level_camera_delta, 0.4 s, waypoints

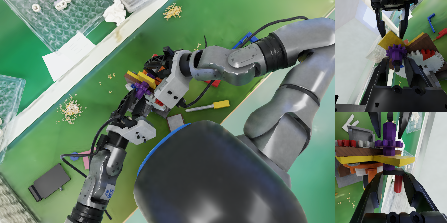R -34 575 210, -71 68 16, -61 -72 34, 34. L -69 585 149, 36 17 92, 58 73 -36, 26. Camera 765, 0 98 19, 100 0 0

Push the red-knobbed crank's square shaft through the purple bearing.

R499500496498499500466 L487495469499500499499
